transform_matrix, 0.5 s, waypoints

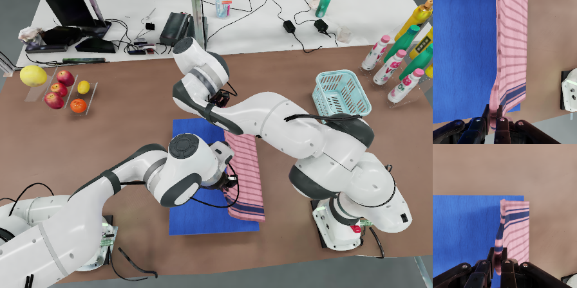R 388 -57 291, 0 -28 -96, -1 -96 28, 12. L 61 -51 298, -1 -28 -96, -2 -96 28, 12. Camera -193 -24 1134, 45 -1 -89, -7 -100 -2
right matrix: 1.000 -0.011 -0.005 0.388 -0.012 -0.959 -0.282 -0.057 -0.002 0.282 -0.960 0.291; gripper: 0.012
left matrix: 1.000 -0.022 -0.012 0.061 -0.025 -0.961 -0.276 -0.051 -0.005 0.276 -0.961 0.298; gripper: 0.012

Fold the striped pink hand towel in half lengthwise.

right matrix: 1.000 -0.016 0.000 0.388 -0.016 -0.986 -0.166 0.029 0.003 0.166 -0.986 0.246; gripper: 0.000
left matrix: 1.000 -0.027 -0.008 0.062 -0.028 -0.987 -0.159 0.034 -0.004 0.159 -0.987 0.247; gripper: 0.000
